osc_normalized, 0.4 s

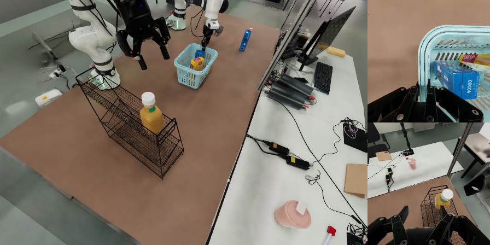R 612 -803 570, 53 -18 -83, -32 -95 0, 76. L 483 16 164, 0 -9 -100, 2 -100 9, 19. Camera 860 -1146 865, -22 54 -81, 88 47 7

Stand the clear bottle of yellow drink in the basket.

[0.016, -0.228, -0.026, -0.002, -0.005, 0.001, -0.71, 0.000, 0.000, 0.000, 0.000, 0.000, 0.000, 1.00]
